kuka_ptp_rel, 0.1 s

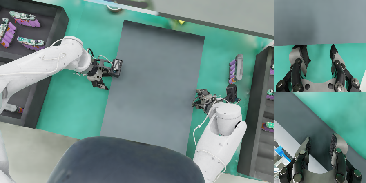R joints -78 -98 105 -98 -62 41 70, 447 -214 86, 48 28 -83, -72 -43 -55, 47. L joints 13 -50 15 -68 36 -48 -18, 416 183 82, -9 -46 -88, -99 -7 14, 49. Camera 193 -3 1068, 21 5 -98, 23 -97 0

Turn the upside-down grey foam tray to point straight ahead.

R: PTP_REL {A1 1.79, A2 0.78, A3 -0.77, A4 1.88, A5 -0.40, A6 -0.25, A7 0.55}
R: GRIP(47.8)
L: PTP_REL {A1 -0.12, A2 1.84, A3 0.21, A4 -3.83, A5 -3.64, A6 3.70, A7 -3.42}
L: GRIP(48.4)
